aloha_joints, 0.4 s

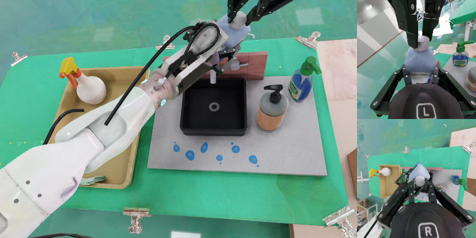R joints 127 -75 -106 58 -70 -58 128, 566 -11 318, 32 35 -88, 7 -94 -34, 33. L joints -47 65 47 -75 5 -1 81, 602 10 242, 81 -52 -27, -58 -67 -47, 61. Camera 142 -2 700, 43 22 -88, 11 -98 -19
[-0.813, 1.139, 0.821, -1.315, 0.092, -0.013, 1.407, 0.63, 2.210, -1.307, -1.858, 1.015, -1.226, -1.007, 2.236, 0.34]

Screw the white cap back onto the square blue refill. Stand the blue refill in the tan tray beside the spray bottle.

[-0.813, 1.139, 0.818, -1.312, 0.092, 0.003, 1.408, 0.22, 2.224, -1.305, -1.896, 1.029, -1.196, -0.980, 2.555, 0.61]
